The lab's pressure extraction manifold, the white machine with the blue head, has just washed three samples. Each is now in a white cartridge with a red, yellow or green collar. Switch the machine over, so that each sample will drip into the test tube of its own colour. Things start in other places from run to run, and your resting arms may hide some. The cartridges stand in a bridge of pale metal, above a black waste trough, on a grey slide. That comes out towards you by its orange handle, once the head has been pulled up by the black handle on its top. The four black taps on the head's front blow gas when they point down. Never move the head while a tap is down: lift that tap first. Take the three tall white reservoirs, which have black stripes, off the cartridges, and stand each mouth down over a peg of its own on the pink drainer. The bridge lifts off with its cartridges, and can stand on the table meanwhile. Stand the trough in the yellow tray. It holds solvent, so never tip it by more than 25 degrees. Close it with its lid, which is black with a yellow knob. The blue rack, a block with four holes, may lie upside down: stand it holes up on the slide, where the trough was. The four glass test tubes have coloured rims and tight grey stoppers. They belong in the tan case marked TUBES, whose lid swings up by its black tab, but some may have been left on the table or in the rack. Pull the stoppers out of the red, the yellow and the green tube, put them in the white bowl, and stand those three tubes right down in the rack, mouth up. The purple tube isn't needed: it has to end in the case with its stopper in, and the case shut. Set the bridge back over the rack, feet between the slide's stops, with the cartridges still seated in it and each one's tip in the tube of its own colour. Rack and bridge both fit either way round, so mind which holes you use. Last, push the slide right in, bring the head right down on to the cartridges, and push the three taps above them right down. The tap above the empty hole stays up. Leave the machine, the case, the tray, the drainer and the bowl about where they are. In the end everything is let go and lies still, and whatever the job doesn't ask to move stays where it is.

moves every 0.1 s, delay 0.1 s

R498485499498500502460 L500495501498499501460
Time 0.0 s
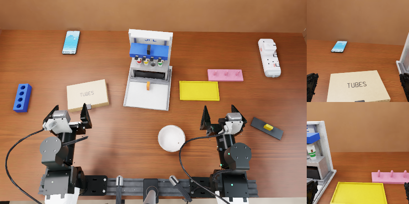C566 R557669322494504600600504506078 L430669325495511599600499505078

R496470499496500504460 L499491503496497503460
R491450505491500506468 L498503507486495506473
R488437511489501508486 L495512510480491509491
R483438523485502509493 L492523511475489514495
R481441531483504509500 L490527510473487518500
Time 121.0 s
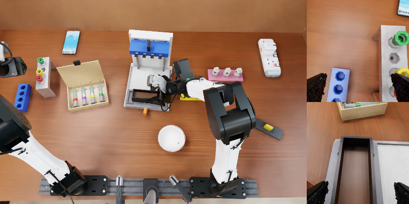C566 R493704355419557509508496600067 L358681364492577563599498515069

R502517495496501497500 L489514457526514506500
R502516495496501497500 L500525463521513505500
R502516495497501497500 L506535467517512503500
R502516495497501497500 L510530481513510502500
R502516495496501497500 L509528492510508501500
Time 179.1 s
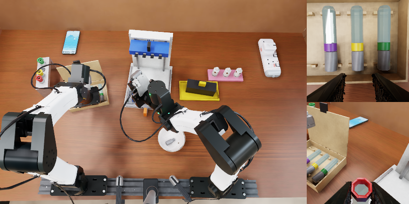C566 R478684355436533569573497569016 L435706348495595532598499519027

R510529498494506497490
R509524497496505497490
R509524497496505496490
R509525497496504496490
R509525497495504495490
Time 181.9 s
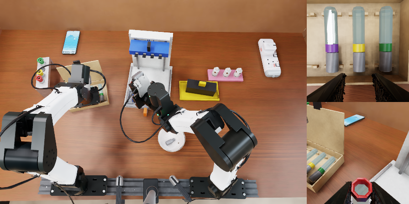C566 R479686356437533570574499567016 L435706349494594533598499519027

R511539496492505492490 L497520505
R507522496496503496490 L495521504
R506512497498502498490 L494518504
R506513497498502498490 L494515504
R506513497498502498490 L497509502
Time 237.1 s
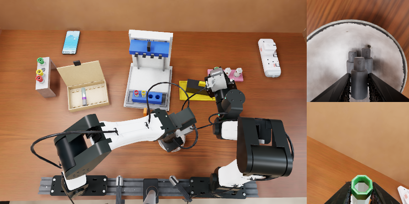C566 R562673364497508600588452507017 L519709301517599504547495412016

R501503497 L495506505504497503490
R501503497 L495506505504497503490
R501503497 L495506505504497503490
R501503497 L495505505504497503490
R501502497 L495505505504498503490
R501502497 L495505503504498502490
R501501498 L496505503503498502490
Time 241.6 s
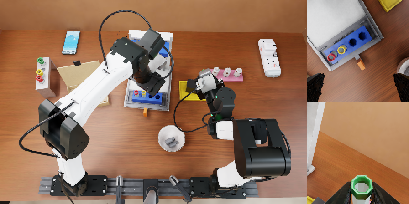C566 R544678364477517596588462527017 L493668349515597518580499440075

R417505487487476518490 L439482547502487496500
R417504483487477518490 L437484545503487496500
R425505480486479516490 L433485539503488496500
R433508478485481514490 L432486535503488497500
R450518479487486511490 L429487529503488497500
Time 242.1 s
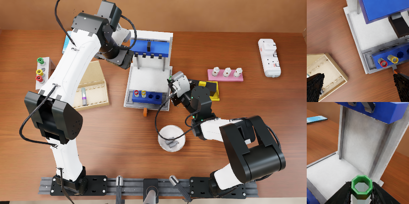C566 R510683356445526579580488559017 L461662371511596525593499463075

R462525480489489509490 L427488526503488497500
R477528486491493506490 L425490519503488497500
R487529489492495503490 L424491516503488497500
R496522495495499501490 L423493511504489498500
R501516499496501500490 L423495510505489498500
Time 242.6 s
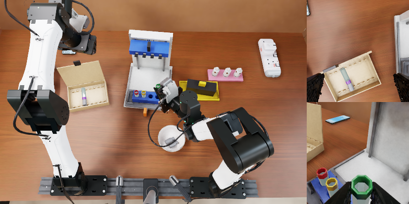C566 R504689353439527574576496564017 L431661379506595529599499483075

R501511499497501500490 L423505503503489498500
R500510499 L424514498502489498500
R500510499 L428511491504490499500
R500510499 L432507485507490500500
R500510499 L443515482506492500500
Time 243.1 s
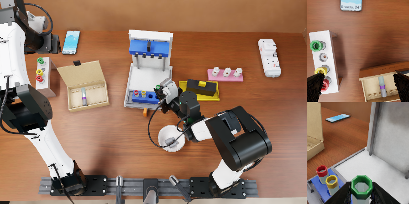C566 R504689353439527574577496564017 L397667380498594534600500504075

R500510499 L453516481506493500500
R500508498 L469514485505496500500
R500505499 L480515489505499500500
R499502499 L491522495502501498500
L498528498499502496500
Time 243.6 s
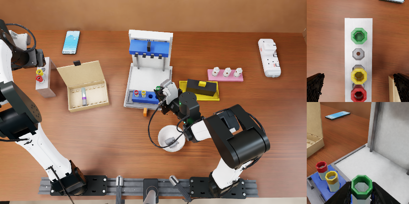C566 R504692353439529574577498564017 L381683375494594534599501514075

L501517502499501498500
L503512502498500499500
L503508501
L501504500
L502504500
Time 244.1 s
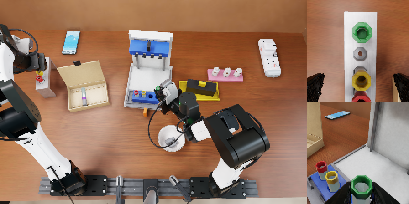C566 R504692353439529574577498564017 L381685375495594534599501514075

L502504500
L502504500
L502504500
L502504501
L502503501
L501503501
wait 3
R501505500499500499490 L501512500
R501510500498500498490 L502521501499500499500
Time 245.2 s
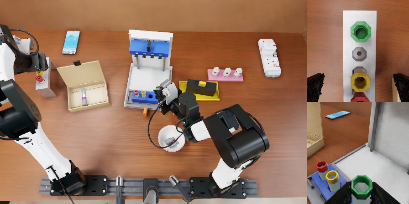C566 R503692353439529574577498564017 L381686376495594534599501514075

R501514499497500498490 L503527500
R501516499496500498490 L503526502
R501516499496500498490 L502524502
R501516499497500498490 L501522502
R501515499498500498490 L500518503
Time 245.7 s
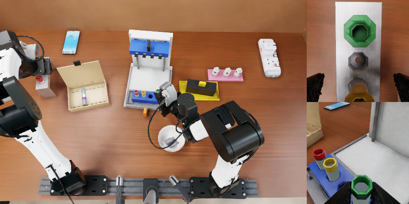C566 R504699352440535572577499564017 L382697377495594533599500514075

R501515499498500498490 L499514504500500500500
R500513499 L499508504
R501512498497500499490 L500503502
R501509498
R500506498
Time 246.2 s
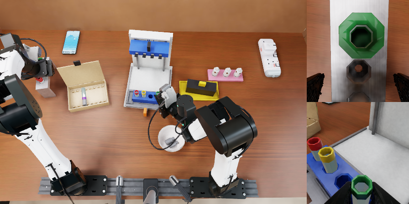C566 R504703352441536572577500564017 L382700378495594533599500514075

R500506499
R500505498
R500505498
R500505499
R500505498
R500505498
R500505498
R500505498
R500505499
R500505499
R500505499
R500505499
R500505499
R500504499
R500503499
R501503499
R501502499
R501503499
R501502499
R501502499
R501503499
R501502499
R501502499
R501503499499500499514 L500500500500500500460
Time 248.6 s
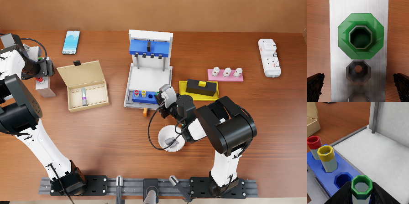C566 R504703352441537572577500564017 L382700378495594533599500514075

R501503499499500499510 L500500500500500500460
R501502499500500499508 L500500500500500500460
R500497500 L500500500500501500460
R500498500 L500500500500501500460
R500498500 L500500500500501500460
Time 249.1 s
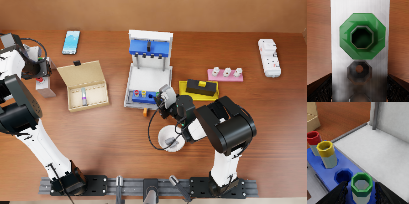C566 R504705352441538571577500564027 L382700378495594533599500514050

R505489496502499500500 L497459507508501504490
R511480491503498500500 L494419514515501507490
R514475487503498500500 L496405512515502507490
R513470488505498501500 L497394513517503508490
R503456498506500503508 L506382512521506509490
R495446504506502504508 L516375507523509509490
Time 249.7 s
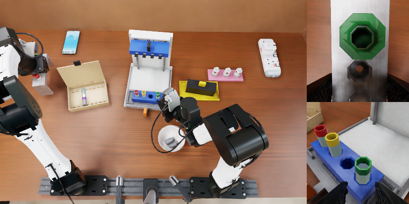C566 R508702346442543569577502564030 L382689377495594532599501513050

R492447499501505506505 L525369500525511510490
R490450494496508507500 L531365495526513510490
R493459485491513506500 L539368489525515510490
R495463483489517506500 L545374486525517510490
R494469482488522505500 L557386486524523510490
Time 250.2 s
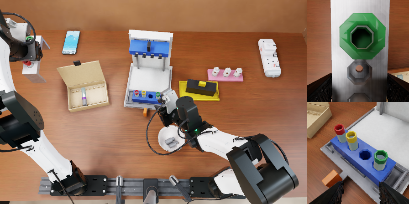C566 R506696333449561561582514555034 L395654373495588547600507499050

R494473482486527504500 L568397485523528510490
R492481483488532500500 L577409485521533510490
R491485485492536498500 L582417484521537509490
R487482490501538497500 L585431482520540508490
R485481494507539496500 L585443479518541507490
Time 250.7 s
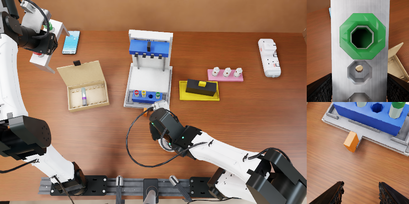C566 R502700317476581554595510528034 L421639369508583555592515464050

R476480504516535498500 L585449474518542507490
R466480513522531502500 L584455470517543506490
R466487520523525505500 L581459467517543505490
R469492523522519506500 L579462465517543505490
R488498525515513504500 L578471464515543504490
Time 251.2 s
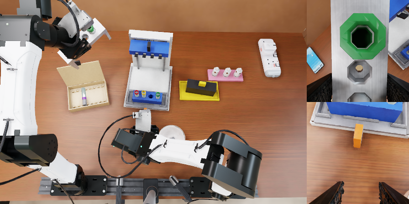C566 R492703316504573568600495499034 L453633361531580552560526424050

R501503525509508502500 L577478465512544503490
R502495518507505503500 L575493467508543502490
R502491511508504502500 L574505472504542501490
R500490506507502501500 L563521487500534503490
R501491506506502502500 L552534498496527506490
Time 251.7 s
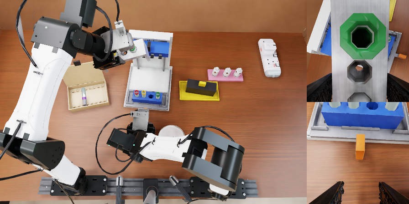C566 R491704320507569572600497493034 L482640350547583531511529405050

R500492505505502502500 L538544503492519507490
R500493505504501502500 L530547504490515507490
R499492505504501502500 L523546501491511506490
R499492505504501501500 L519546499491509504490
R499492505504501502500 L513534498496507500490
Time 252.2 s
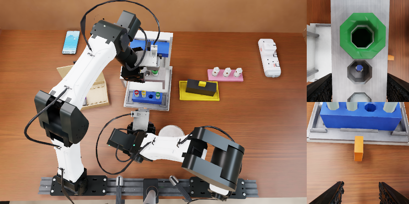C566 R492704320507569572600497493034 L494671350535594502490506401050

R499492505504501502500 L509528498499505498490
R499492505504501501500 L505514498502504496490
R499492505504501502500 L505503498503503495490
R499492505504501502500 L506493498502501495490
R499492505504501501500 L506487498502499495490
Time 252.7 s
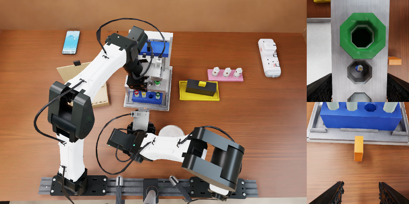C566 R492704320507569572600497493034 L494685350532595498487502401050

R499492505504501502500 L506484498502499495490
R499492505504501502500 L506483498502499495490
R499492505504501501500 L506482498502500494490
R499492505504501501500 L506482499502500494490
R499492505504501502500 L506482499502500494490
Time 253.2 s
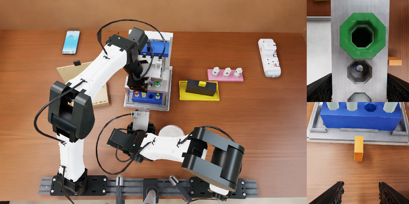C566 R492704320507569572600497493034 L494685350532595498488502401050

R499492505504501502500 L506482499502500494490
R499492505504501502500 L506482499502500494490
R499492505504501501500 L506482498502500494490
R499492505504501501500 L506482499502500494490
R499493504504501501500 L506482499502501494490
R499493504503501502500 L506482499502501494490
R499493504503501502500 L506482499502501494490
R499494504503501502500 L506482499502501494490
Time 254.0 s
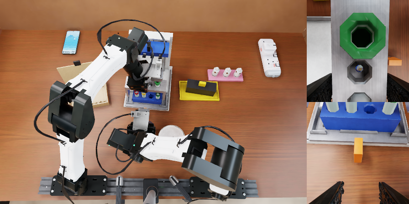C566 R492704320508568573600497492034 L494685350532595498488502401050

R499494504503501502500 L506482499502501494490
R499494503503501501500 L505483499503501495490
R499494503503501501500 L504483500503500496490
R499494503503501501500 L502484500503500497490
R499494503 L502484501503500497490
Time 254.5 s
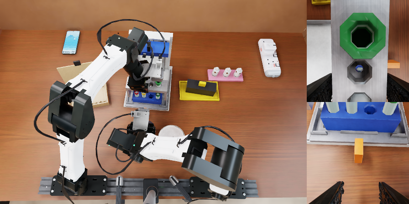C566 R492704320508568573600498492034 L495685350534594497488501401050

R499494503 L502484501504500497490
R499494503 L502484501504500497490
R499494503 L501485501504500498490
R499495503 L501485501504500497490
R498495502 L501485501504500497490
R498496501 L501485501504500498490
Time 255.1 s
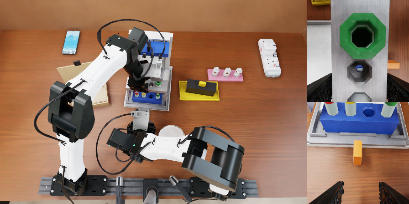C566 R492703321508566574600497491034 L496685350534594496488501401050

R498497501 L501485501504500498490
R498497501 L501485501504500498490
R498497501 L501490501504500498490
R498497501 L500495501504500498490
R498497501 L499504500503500499490
R498497501 L498513497
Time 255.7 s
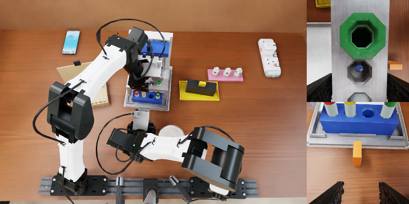C566 R492703321508566574600497491034 L496686350536593499488504401050

R498497501 L497515497
R498497501 L497514498
R498497501 L498507498
R498497501 L498503499
R498497501 L498500499
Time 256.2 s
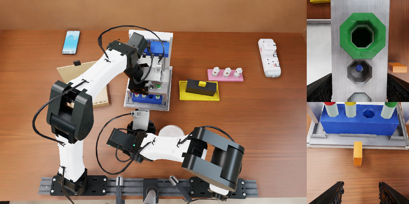C566 R492703321508566575600497491034 L496690350535594499488503401050

R498497501
R498497501
R498497501
R498497500
R498498500 L499498499
R499498501 L499497500
R498498501 L500496500
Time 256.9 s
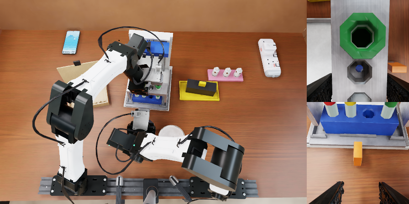C566 R492703321508566575600498491034 L495691349535594498488503401050

R499498500 L500496500
R499498500 L500496500
R499498500 L499497501
R499498500 L499497501
R499498500 L500497501
R499498500 L500498500
R499498500 L500498500
R499498500 L499498500
R499498500 L499498500
R499498500 L500497501
R499498500 L500497501
R499498500 L500497501
L500497501
L500497501
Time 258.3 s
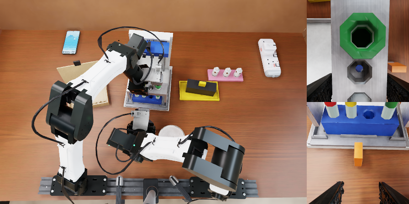C566 R492703321508566575600498491034 L495691349535594499488503401050

L500497501
L500497501
L500503500499500501490
L499510500498499502490
L499516500496499502490
L498522499495499503490
L498525499494500504490
L498528498493500504490
L498528499493499504490
L498526499494499504490
L498523499494499503490
L498522499495499503490
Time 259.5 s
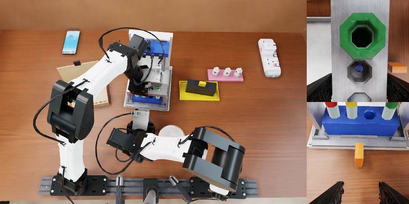C566 R491703321508566575600498491034 L495692349535594497488502401050

L498522499495500503490
L498522499495500503490
L498522499495499503490
L498522499495499503490
L498526498494499504490
L498530498492500504490
L497530498493499504490
L498528498493499504490
L498523498494500503490
L498522499495500503490
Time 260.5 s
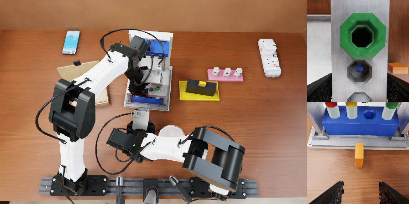C566 R491703321508566575600498491035 L495694349534594496488500401050

L498522499495500503490
L498522498495499503490
L498522498495499503490
L498522498495499503490
L498522498494500503490
L497522498494499503490
L498519498495500503490
L499514498496500502490
L499513498496500502490
L499514499496500502490
L498518498495500503490
L498522497494500503490
L498521497494500503490
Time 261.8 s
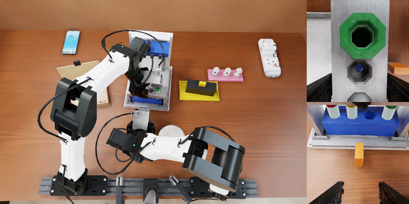C566 R491703321508566575600498491035 L495696349533594494488498401050

L498520497495500503490
L498520497495500503490
L498520497494500503490
L498520497494500503490
L498520497495500503490
L498520497495500503490
L498520497495500503490
L498520497494500503490
L498520497494500503490
L498520498495500503490
L498520497495500503490
L498520497495500503490
L498520497495500503490
L498520497495500503490
L498520497495500503490
L498519497495500502519
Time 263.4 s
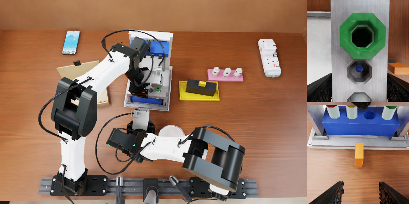C566 R491703321508566575600498491035 L495696349533594494488498401050

L498519497495500502519
L498519497495500502517
L498513498497500502500
L498510499498500502500
L498509499
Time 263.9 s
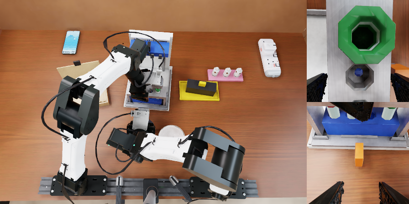C566 R491703321508566575600498491035 L495699349532594492488495401068

L499485502502500500500
L501462505506500498500
L501451500506500498500
L500447494506500498500
R501505508498499500500 L486444499509498499494
R503509516496499499500 L473443507512497501494
R503513521496499499500 L457445521516494504500
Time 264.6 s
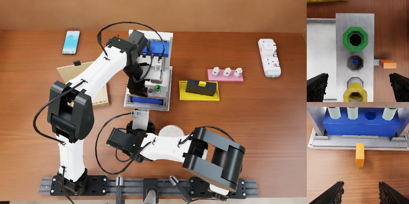C566 R491702324507566575600501491035 L493681349535594498489502401063

R505517522496498498500 L441448534520491507500
R503522518497497497500 L430453540523489510500
R506529514496497494500 L426456538523489512500
R509533512495498493500 L421469531520488515500
R511533512495498493500 L418479527519488517500
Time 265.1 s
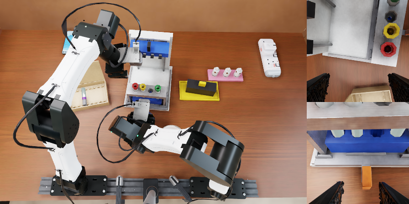C566 R490704331505565576600503491035 L471668363528593524502524403063

R510530511495498494500 L414489521517486519500
R509529509494497494500 L411498515515485520500
R507524503496498495500 L410505509514484521500
R506518498498500496500 L410508503512484521500
R506516496498500496500 L420516496509485519500
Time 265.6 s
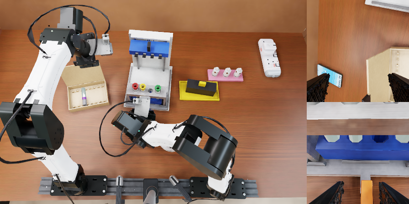C566 R491707335505565576600503492035 L440668376505586551514550414063

R507516497498501496500 L431522492507486517500
R507516497498500496500 L455540490500491513500
R507516497498500496500 L473554490494494509500
R507517497498500496500 L484546490493496506500
R507517497498500496500 L486539491494497505500
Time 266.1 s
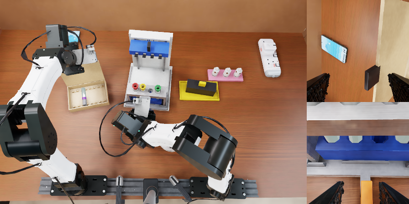C566 R491707335505565576600502491035 L425682377492582556515557419063

R507517497498500496500 L492526492495497504500
R507517497498500496500 L498516494496496502500
R507517497498500496500 L498513494497496502500
R507517497498500496500 L496512494497496502500
R507515496498500496500 L496512494496496503500
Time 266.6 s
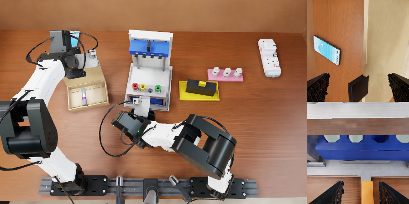C566 R492710335506565575600501491035 L425684376491583556516556419063

R506509497498500497500 L496512494496497503500
R503504499 L495512494496497503500
R502502499 L495512494496497503500
R502502499 L495512494496497503500
R502502499 L495512494496497503500
R502502499 L495512494496497503500
R502502499 L495512494496497503500
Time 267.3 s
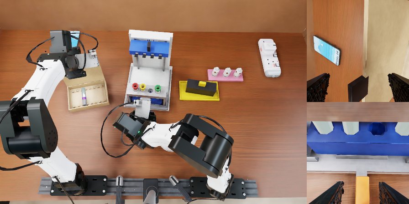C566 R492711335507566575600500491035 L425684376491583555516556419063

R502502499 L496511494497497502500
R502502499 L498508495498498501500
R502502499 L499504497
R502502499
R501502500
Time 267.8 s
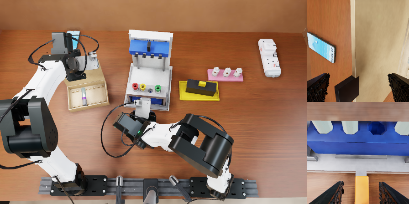C566 R492711335507566575600499491035 L424687375488584553516554417063

hold
hold
hold
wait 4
R500500500500500500465
R500500500500500500465
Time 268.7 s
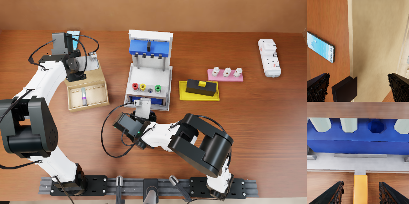C566 R492711335507566575600499491012 L424687375488584553517554418063

R500500500500500500489
R500500500500500500489
R500500500500500500489
R497497514500499502490 L503490490
R493493527499498503490 L506480479
R494493540500498503490 L509479467
R495493548500498503490 L509477464502500500500
